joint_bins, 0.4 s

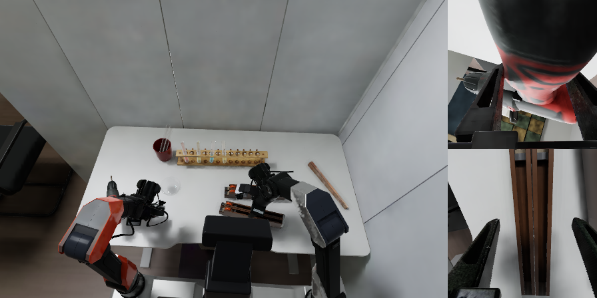R joints 31 113 -74 34 13 -44, 285 -87 95, 3 29 -96, 98 -19 -3, 64. L joints -12 91 -31 13 32 77, 233 371 97, 29 48 -83, -94 -2 -34, 52. Camera -92 4 1042, 56 3 -83, 8 -100 1

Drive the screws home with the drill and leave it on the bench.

134 134 126 129 116 130 175 128 154 152 78 128 130 35
